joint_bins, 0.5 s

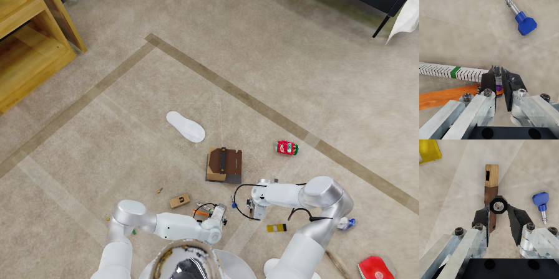R joints 26 53 -119 87 -27 12 -25, 373 -279 82, 0 1 -100, 17 99 1, 21. L joints 10 -82 83 -82 -102 3 -56, 354 -116 51, 42 -19 -89, -41 -91 0, 9. Camera 80 -30 1531, 43 -2 -90, -1 -100 2

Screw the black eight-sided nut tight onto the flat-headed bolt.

128 128 128 128 128 128 128 0 129 128 126 128 129 129 127 20
